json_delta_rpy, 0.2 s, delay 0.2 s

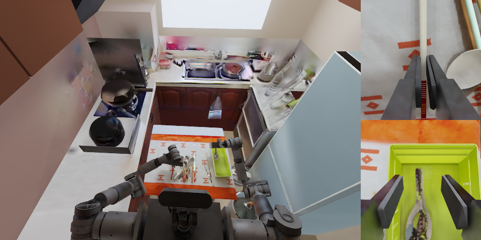R 660 -259 79, 50 4 -87, 8 -100 0, 36. L 478 87 43, 7 0 -100, -12 -99 -1, 4. Camera -110 5 1261, 66 3 -75, 5 -100 0

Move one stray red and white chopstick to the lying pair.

{"right": {"grip": 0.46}, "left": {"position": {"x": -0.4, "y": -19.7, "z": 5.2}, "rotation": {"roll": -1.1, "pitch": 0.1, "yaw": 1.0}, "grip": 0.00}}
